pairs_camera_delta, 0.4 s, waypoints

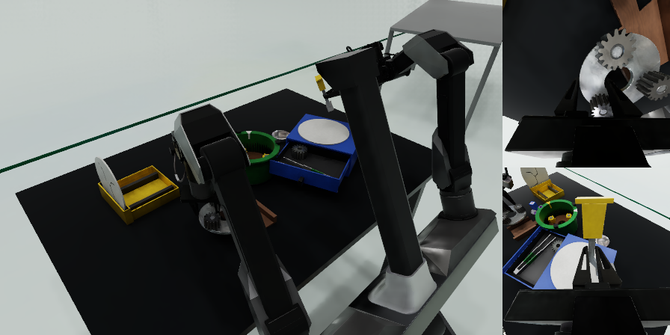R 247 -236 1144, -90 31 29, 6 -58 81, 10. L -115 115 910, 3 71 70, 100 -2 -2, 44. Camera 694, 0 -81 -59

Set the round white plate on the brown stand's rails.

R: position x=+0 y=+0 z=+0 grip=-10 | L: position x=+43 y=-21 z=+14 rotation rx=+2.5 ry=-0.4 rz=+1.0 grip=-44
